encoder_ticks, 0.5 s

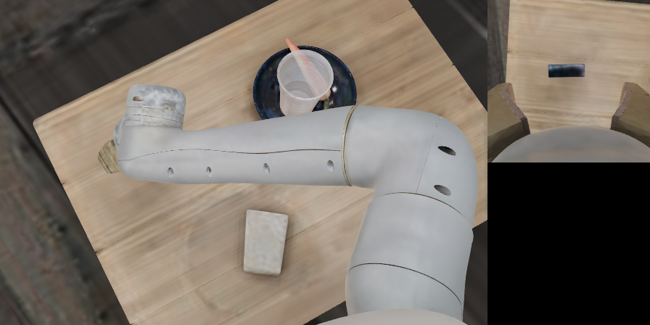R joints 4 26 40 95 -34 51 50, 606 -5 164, 33 4 -94, 13 -99 0, 109. Camera 178 14 1238, 28 -14 -95, -45 -89 0
2097,2341,2503,3125,1656,2624,2614,109

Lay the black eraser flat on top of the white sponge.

2115,2386,2483,3130,1605,2578,2643,110
